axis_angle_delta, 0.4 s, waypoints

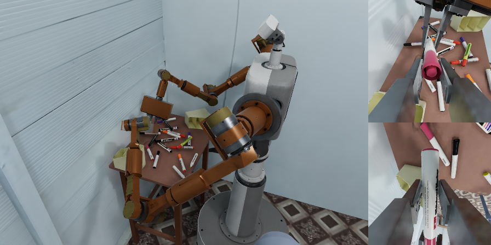R 509 17 178, 14 44 -89, -98 -9 -20, 15. L 493 89 216, 17 -77 -61, -98 -22 0, 15. Camera -75 994 971, 31 -77 -56, -93 -37 0

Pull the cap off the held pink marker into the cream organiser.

right position: 0.0 0.0 0.3; rotation: -0.84 -0.45 -0.30 0.7; gripper: 0.0
left position: -0.4 2.1 1.5; rotation: -0.46 0.42 0.78 0.1; gripper: 0.0
